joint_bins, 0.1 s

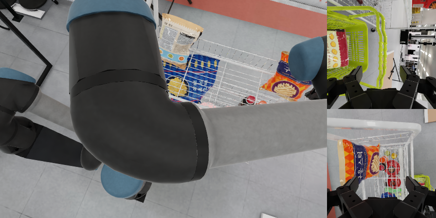R joints -241 -79 94 -117 -83 35, 437 -701 1156, 21 -13 -97, -97 9 -22, 85. L joints -272 53 53 -265 -82 -94, 157 -173 350, 11 -93 -35, 5 -35 94, 68. Camera 24 -364 1710, 31 11 -94, 32 -95 0

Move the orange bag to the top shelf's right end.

128 128 128 128 128 128 255 128 128 128 128 128 128 204
